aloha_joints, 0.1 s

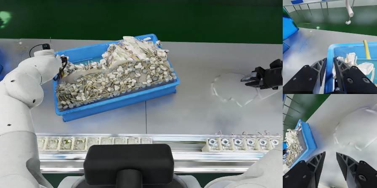R joints 14 -32 -54 -33 109 59 57, 495 -500 184, 39 48 -79, -21 -79 -58, 29. L joints 0 -66 66 -36 -155 9 13, 693 431 87, 68 30 -67, 33 -94 -9, 17. Camera -5 -6 850, 55 -3 -84, -1 -100 3
[-0.005, -1.152, 1.160, -0.625, -2.707, 0.159, 0.228, 0.22, 0.244, -0.553, -0.949, -0.573, 1.905, 1.037, 1.001, 0.37]

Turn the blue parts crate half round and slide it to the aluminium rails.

[-0.009, -1.208, 1.125, -0.654, -2.712, 0.146, 0.238, 0.18, 0.244, -0.553, -0.949, -0.573, 1.905, 1.037, 1.001, 0.38]
